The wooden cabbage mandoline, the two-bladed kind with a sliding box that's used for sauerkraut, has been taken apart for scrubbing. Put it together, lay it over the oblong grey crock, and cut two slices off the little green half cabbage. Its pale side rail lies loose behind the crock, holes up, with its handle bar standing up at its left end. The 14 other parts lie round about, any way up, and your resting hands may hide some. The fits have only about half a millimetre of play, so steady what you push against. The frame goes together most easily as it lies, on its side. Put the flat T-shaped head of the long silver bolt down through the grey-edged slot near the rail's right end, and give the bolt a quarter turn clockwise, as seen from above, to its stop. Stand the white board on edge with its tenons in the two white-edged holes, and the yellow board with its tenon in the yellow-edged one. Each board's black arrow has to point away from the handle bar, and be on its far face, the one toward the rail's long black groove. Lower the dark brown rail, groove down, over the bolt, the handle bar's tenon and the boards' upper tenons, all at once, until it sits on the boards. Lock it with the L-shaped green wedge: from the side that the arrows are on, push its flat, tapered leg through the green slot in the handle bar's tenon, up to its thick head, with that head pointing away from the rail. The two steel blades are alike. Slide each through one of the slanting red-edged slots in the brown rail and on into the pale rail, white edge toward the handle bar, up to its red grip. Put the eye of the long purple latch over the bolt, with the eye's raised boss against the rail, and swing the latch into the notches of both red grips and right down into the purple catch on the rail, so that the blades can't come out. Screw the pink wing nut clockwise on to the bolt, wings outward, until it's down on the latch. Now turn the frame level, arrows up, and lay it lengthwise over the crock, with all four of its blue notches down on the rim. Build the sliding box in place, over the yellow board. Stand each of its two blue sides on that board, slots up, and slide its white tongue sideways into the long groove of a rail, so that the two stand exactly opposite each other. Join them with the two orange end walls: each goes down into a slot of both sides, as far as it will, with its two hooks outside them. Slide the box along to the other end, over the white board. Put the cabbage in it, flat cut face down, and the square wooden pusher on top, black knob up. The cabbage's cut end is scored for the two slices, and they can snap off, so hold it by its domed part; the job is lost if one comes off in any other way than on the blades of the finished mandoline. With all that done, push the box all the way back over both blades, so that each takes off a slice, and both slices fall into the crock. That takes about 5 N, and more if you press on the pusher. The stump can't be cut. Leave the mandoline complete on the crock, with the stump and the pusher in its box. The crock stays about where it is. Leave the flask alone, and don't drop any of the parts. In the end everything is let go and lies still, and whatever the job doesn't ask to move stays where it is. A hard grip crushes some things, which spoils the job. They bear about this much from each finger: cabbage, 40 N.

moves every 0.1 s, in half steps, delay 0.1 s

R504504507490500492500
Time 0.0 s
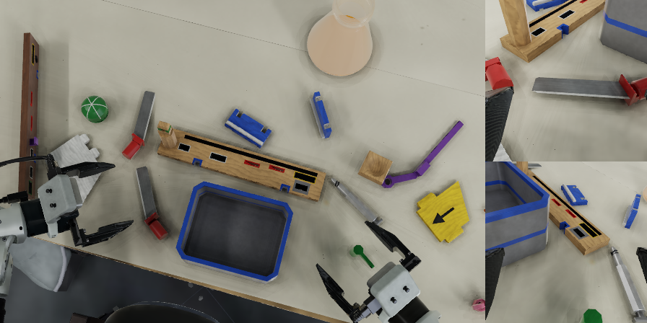C575 R533709277440523577577491563084e544692199 L457719297589536530532499405084e417697235

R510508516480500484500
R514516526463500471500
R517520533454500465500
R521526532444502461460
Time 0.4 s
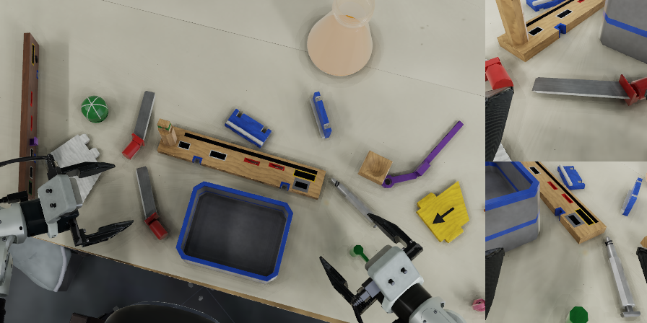C575 R535710280443540572576491565084e549689204 L457719297589536530532499405084e417697235

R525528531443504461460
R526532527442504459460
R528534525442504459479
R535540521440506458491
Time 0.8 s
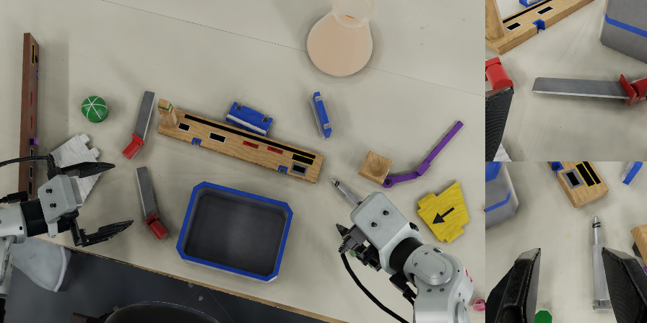C575 R537712288455571554572493569034e558681220 L457719297589536530532499405084e417697235

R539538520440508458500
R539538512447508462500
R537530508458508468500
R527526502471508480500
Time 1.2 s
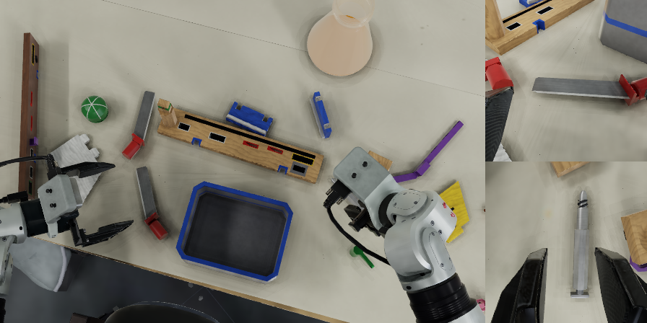C575 R540717292473592528571499570029e558674239 L457719297589536530532499405084e417697235

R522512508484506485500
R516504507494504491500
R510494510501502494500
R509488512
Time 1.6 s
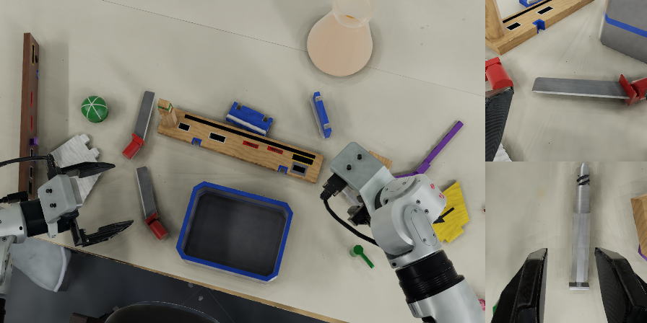C575 R542721291481597517572503569029e556672244 L457719297589536530532499405084e417697235

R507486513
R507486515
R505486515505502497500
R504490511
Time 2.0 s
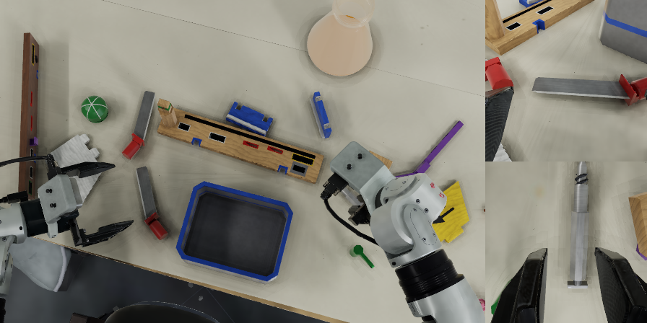C575 R543720292481597517573502569029e556672244 L457719297589536530532499405084e417697235

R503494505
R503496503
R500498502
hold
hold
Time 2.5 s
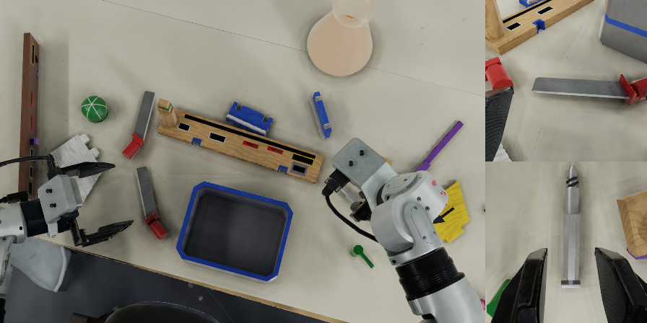C575 R543720293482597518573500568029e556672245 L457719297589536530532499405084e417697235

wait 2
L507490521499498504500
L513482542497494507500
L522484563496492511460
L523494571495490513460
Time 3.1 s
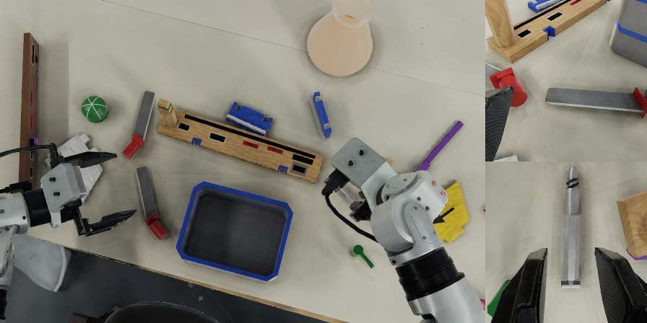C575 R543719293482597519573500568029e556672245 L459717302587537532534499406076e417697239

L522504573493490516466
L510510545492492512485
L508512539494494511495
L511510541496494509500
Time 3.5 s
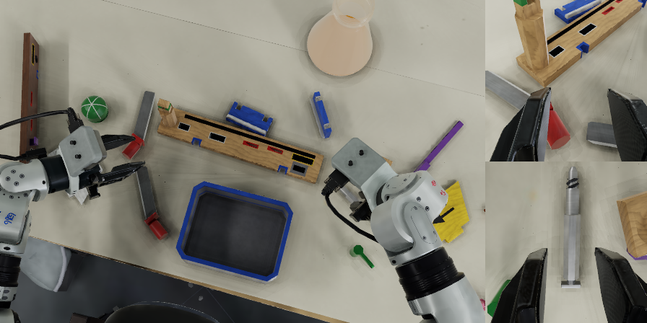C575 R543719293482597519573500568029e556672245 L463716312583544534538499408035e419696249

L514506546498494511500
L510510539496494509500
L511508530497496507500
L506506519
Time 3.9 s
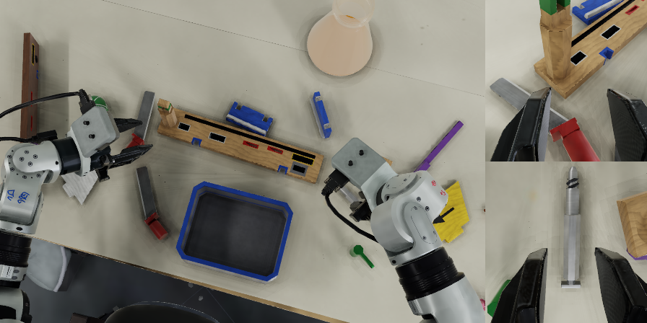C575 R543719293482597519573500568029e556672245 L465717319580548536541500409035e422695255

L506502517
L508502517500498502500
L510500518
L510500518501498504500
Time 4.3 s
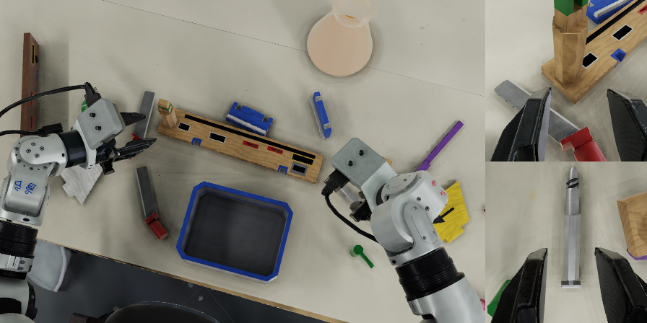C575 R543720293482597519573500568029e556672245 L466719322579550536542499409035e424695258

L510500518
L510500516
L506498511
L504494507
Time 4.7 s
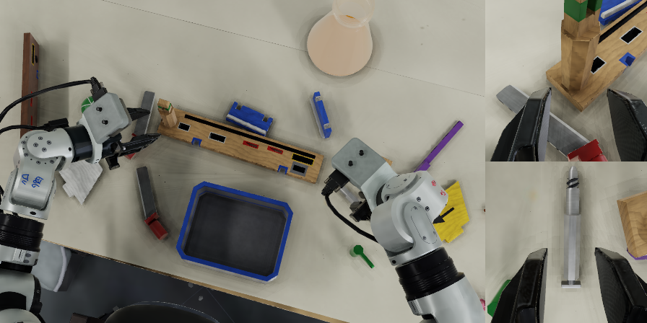C575 R543720293482597519573500568029e556672245 L468720324578551536543499410035e425695260

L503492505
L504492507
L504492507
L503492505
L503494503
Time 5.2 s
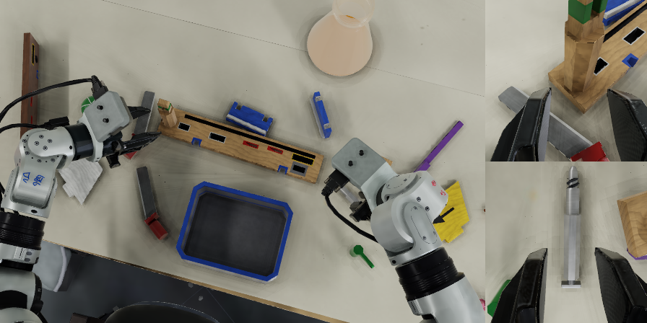C575 R543720293482597519573500568029e556672244 L468720324578552536543499410035e425695260

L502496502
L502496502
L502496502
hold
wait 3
